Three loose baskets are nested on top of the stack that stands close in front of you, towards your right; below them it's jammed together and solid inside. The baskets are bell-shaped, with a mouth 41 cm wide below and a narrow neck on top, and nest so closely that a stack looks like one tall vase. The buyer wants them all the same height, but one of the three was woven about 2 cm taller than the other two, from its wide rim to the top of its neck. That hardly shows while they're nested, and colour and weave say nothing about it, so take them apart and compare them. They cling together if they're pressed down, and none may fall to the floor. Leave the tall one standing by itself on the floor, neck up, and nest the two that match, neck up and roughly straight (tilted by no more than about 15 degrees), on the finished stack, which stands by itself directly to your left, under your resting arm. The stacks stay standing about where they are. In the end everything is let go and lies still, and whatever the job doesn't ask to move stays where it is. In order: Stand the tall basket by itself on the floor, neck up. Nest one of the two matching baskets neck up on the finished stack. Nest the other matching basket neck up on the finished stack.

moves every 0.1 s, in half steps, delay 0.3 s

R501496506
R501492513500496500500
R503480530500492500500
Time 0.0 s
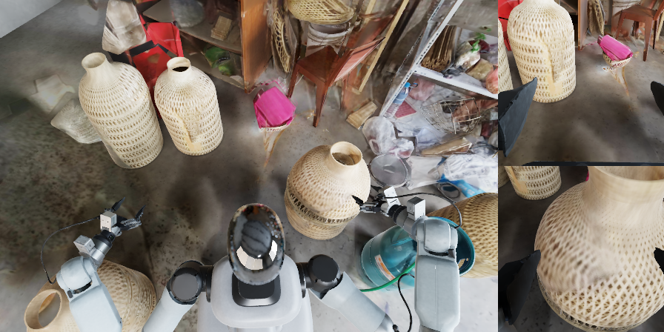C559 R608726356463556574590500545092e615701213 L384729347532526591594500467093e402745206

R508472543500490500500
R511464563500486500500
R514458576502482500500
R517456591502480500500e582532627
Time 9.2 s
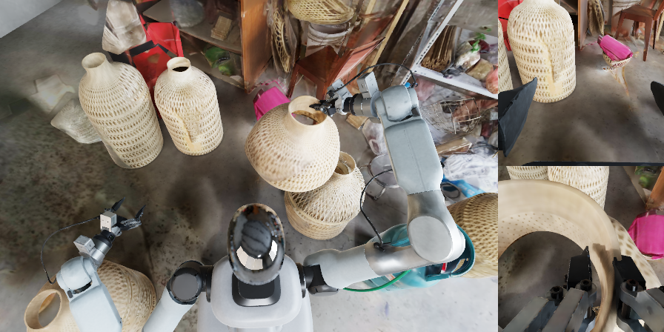C559 R551670416443561555569500572013e607644287 L384729347532526591594500467093e402745206

R375542506499486498490e428468532
R382552510499488496490
R388564512499488498490
R387572509499488498490
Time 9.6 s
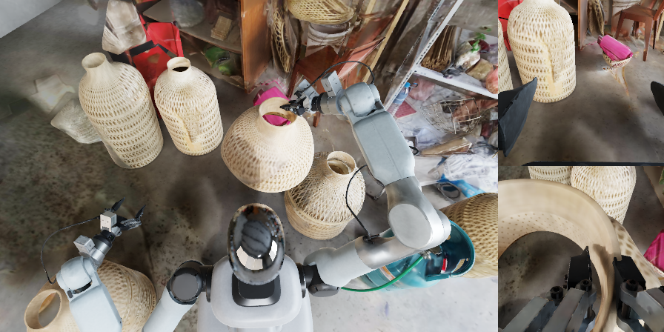C559 R524673417437560549561501579013e597640294 L384729347532526591594500467093e402745206

R395582507499488498490
R402586507499488498490
R420582507498490500490
R431574506498492500490
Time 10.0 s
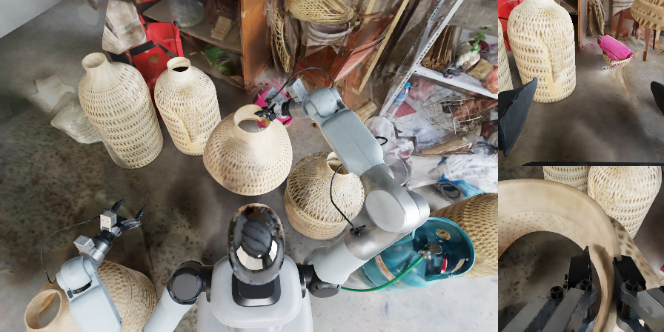C559 R501685419434562543555500584013e586637303 L384729347532526591594500467093e402745206

R449558506498494500490
R458546504500494498490
R476530506
R484520504e509514521
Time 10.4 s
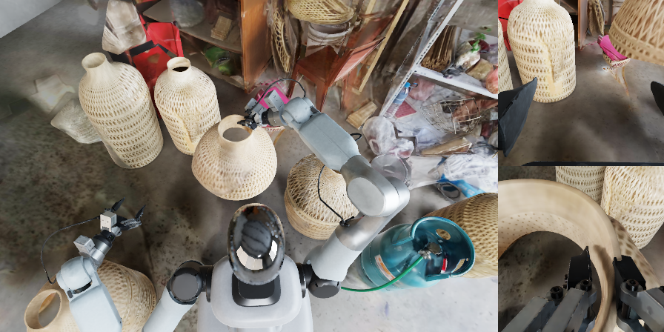C559 R484700420432562538549500587013e579639312 L384729347532526591594500467093e402745206

R495508503e515514516
hold
hold
R503502505
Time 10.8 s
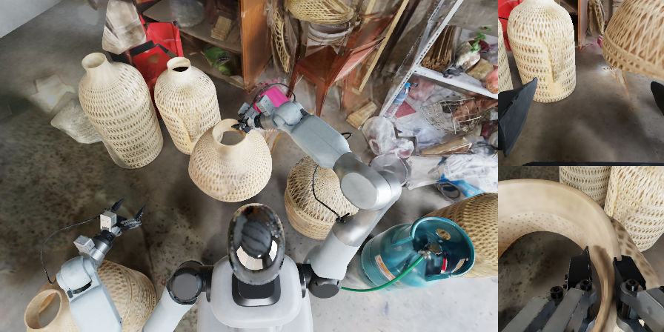C559 R479706421431563537547500588013e577640316 L384729347532526591594500467093e402745206

R503502505
hold
hold
hold
hold
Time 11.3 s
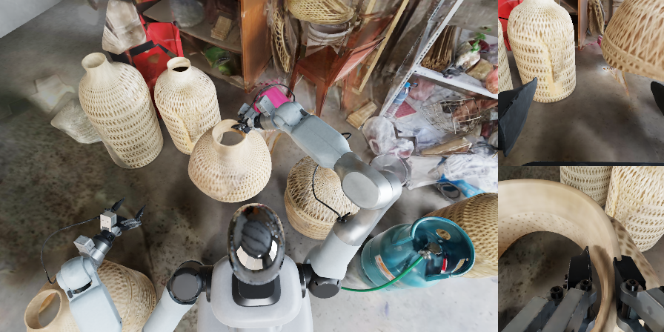C559 R479706421431563537547500588013e578641317 L384729347532526591594500467093e402745206

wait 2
R500512500
R500522500
R497550497
R496572499
R497606497496502499490e526538546
R497626497e530550555
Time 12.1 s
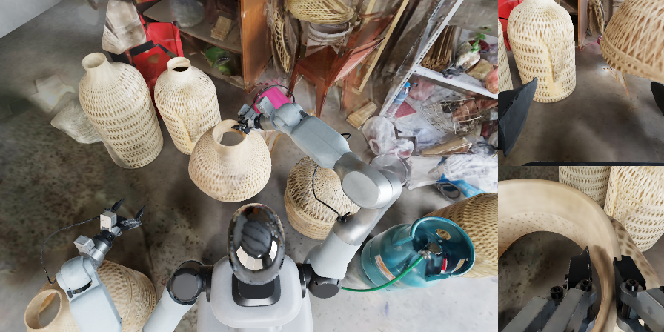C559 R479708421431562537547499588013e579642319 L384729347532526591594500467093e402745206

R490636491
R488640489496500501490
R491644494494502499490
R492648492494502499490e507570565
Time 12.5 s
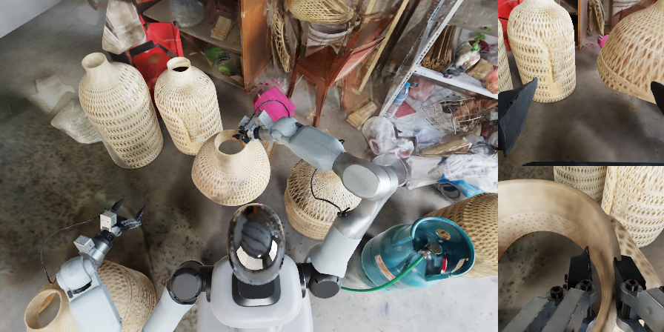C559 R479729423432562539549499587013e582649327 L384729347532526591594500467093e402745206

R491644494e510582566
R489640493496502501490
R489638493
R491640496498502500490e492592558
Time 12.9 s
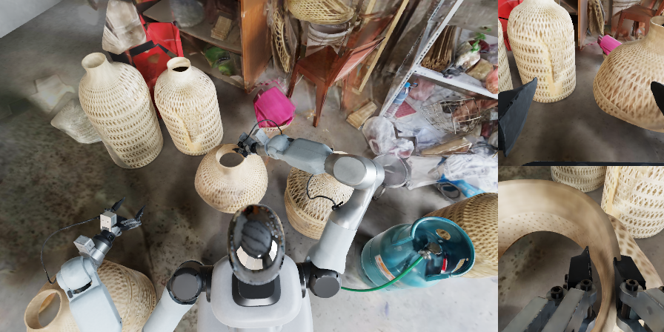C559 R477757423433563539550500587013e581660339 L384729347532526591594500467093e402745206

R494644499e499604555
R490638498496504501490
R490636500
R490636500498502500490e487612536
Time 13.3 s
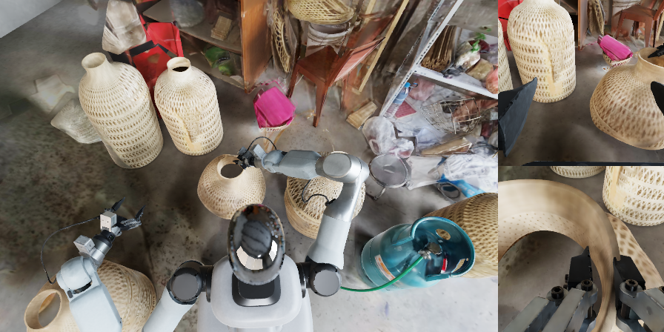C559 R476785423434564539551500586013e580677350 L384729347532526591594500467093e402745206

R496630499e496616526
R494618499498504501490
R491594504
R492584500
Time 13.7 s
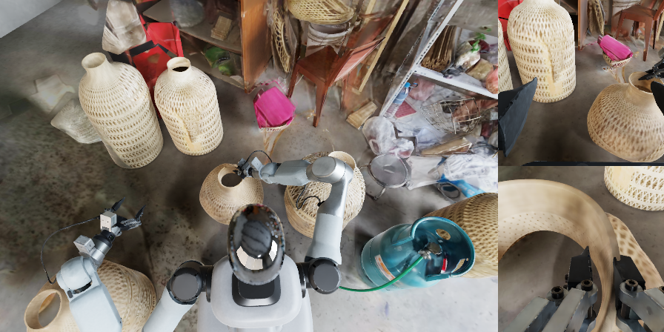C559 R474812423435564540553501585013e576697358 L384729347532526591594500467093e402745206

R496568501e500570500
R496554499498502500490e507562498
R496532501
R494518501
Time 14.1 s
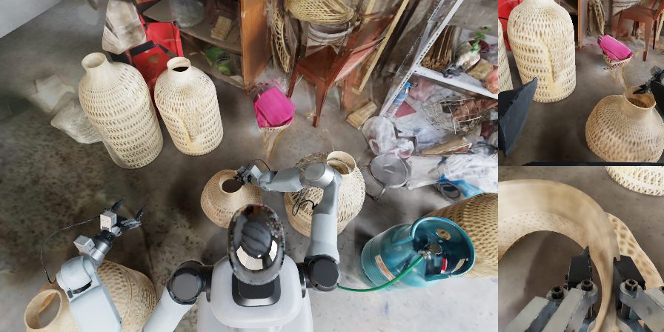C559 R474831424435564540554502584013e573714361 L384729347532526591594500467093e402745206

R494506499
R492500498
R492498498
R493498496
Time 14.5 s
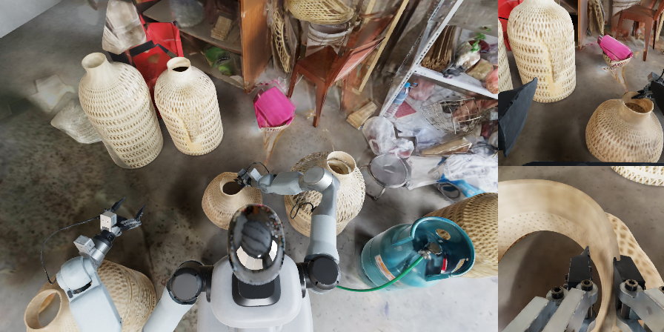C559 R474838424436565541556502583013e574721361 L384729347532526591594500467093e402745206

R493498494
R493498494
R495498495
R497498497
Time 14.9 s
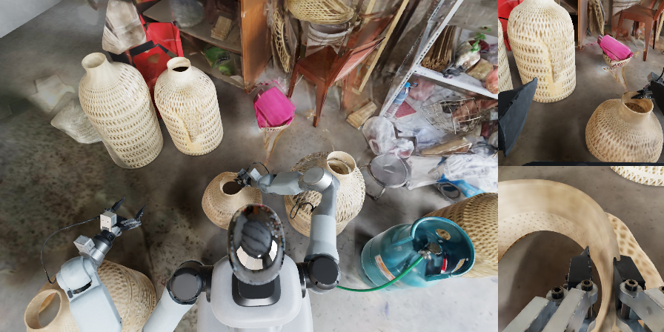C559 R474838424436565541556502583013e574722361 L384729347532526591594500467093e402745206

hold
hold
R500504500
R500508500
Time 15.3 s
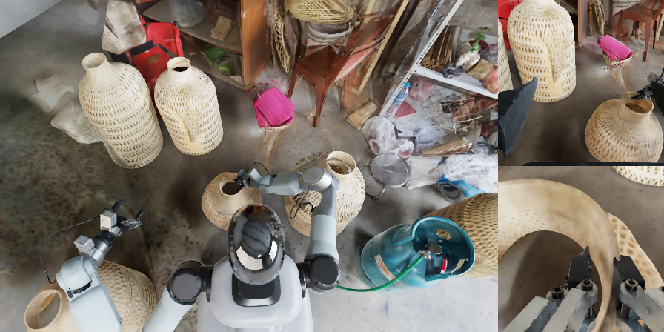C559 R473838424436565541555503583013e574722361 L384729347532526591594500467093e402745206

R500512500
R502514500
R502514500
R504514501e505518497
R504512501e507516496
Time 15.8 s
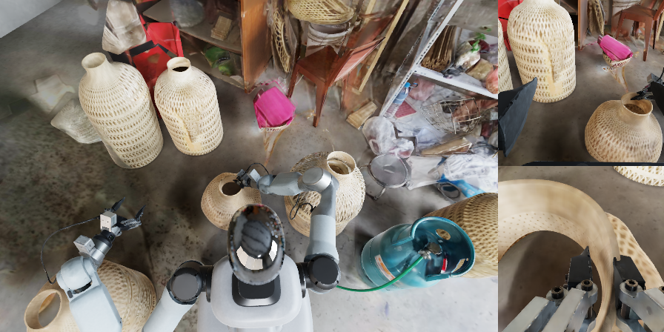C559 R473839424435564541555503583013e573723361 L384729347532526591594500467093e402745206

R505512503
R505512503
R504514501
R502514500
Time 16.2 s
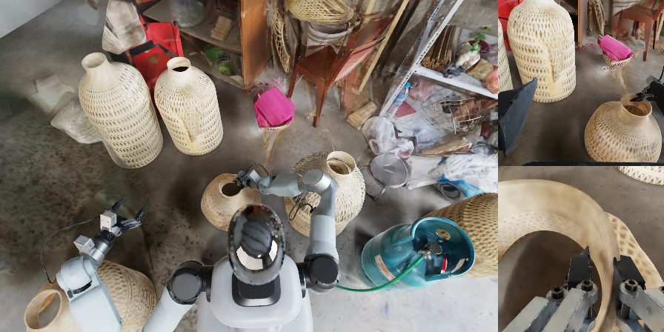C559 R472841423435564541555503584013e574725360 L384729347532526591594500467093e402745206

R502514500
R503514503
R504510501
R504510501
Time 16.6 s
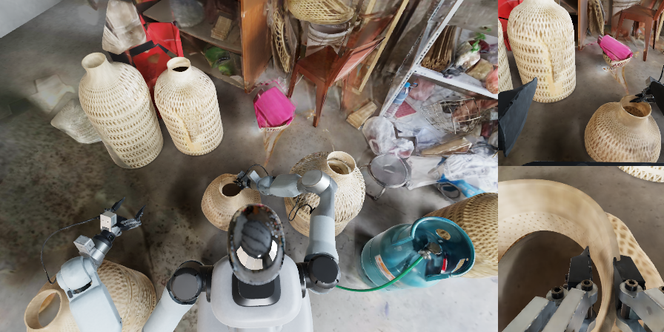C559 R473843424435564541555503583013e573727360 L384729347532526591594500467093e402745206

R504512501
R504516499
R504516499
R502516500
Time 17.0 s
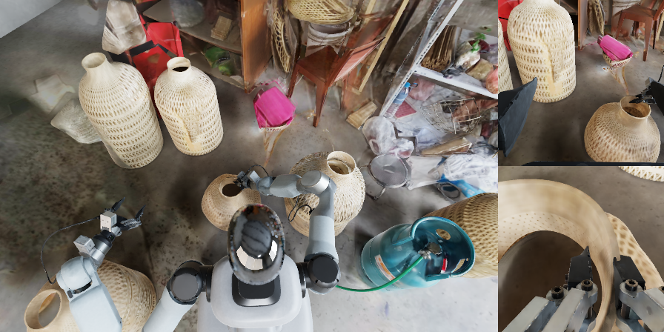C559 R473845424435564541555503583013e572728360 L384729347532526591594500467093e402745206

R500500500
R500500500
hold
R503502503
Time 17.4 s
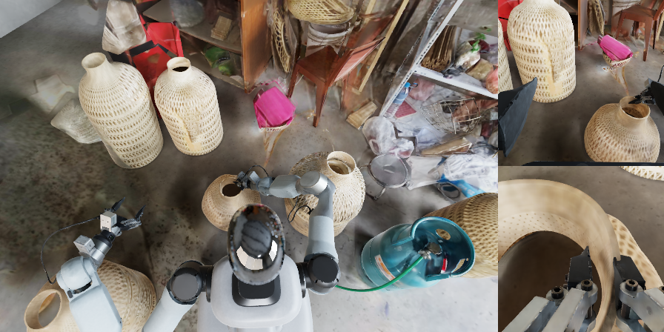C559 R472846424435564541555502583013e572730360 L384729347532526591594500467093e402745206

R504502501
R502502500
hold
hold
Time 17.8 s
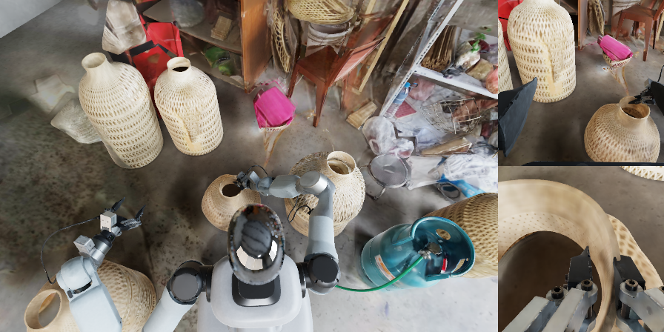C559 R472846424435564541555503583013e572729360 L384729347532526591594500467093e402745206

R502502500500500500538
R502502500500500500538
R502502500500500500532
R500502498500500500514
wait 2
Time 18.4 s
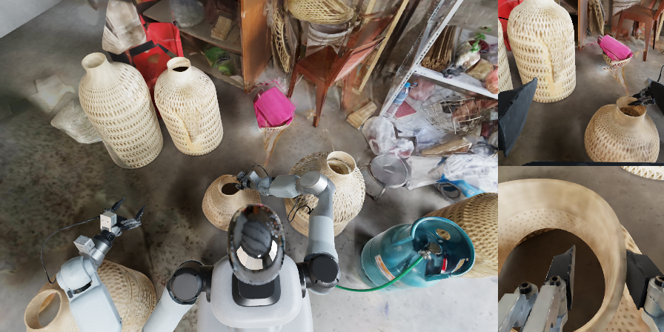C559 R472846424435564541555502583041e572730360 L384729347532526591594500467093e402745206

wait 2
R500488500
R500476500
R501446502
R501424502
